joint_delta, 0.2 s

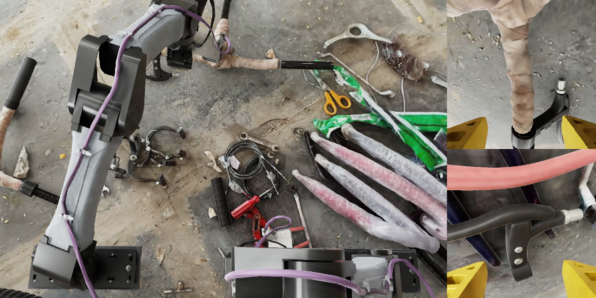R joints 90 127 26 -9 -10 77, -28 -157 58, -17 -32 -93, 21 -93 29, 54. L joints -20 157 124 -44 -11 77, 529 113 109, 26 11 -96, -96 11 -25, 53. Camera 54 5 921, 25 0 -97, 1 -100 0

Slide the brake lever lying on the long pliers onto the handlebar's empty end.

R513495491528499520499 L500500500500500500501
